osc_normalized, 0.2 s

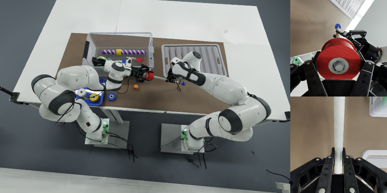R 363 -151 134, -4 39 -92, 99 12 1, 16. L 347 -14 201, 7 -91 -40, 55 -30 78, 69. Camera -240 -4 1171, 39 2 -92, 7 -100 1

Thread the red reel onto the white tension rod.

[0.000, 0.000, 0.000, 0.000, 0.000, 0.000, 0.99, 0.000, 0.007, 0.005, 0.000, 0.000, 0.000, 0.32]
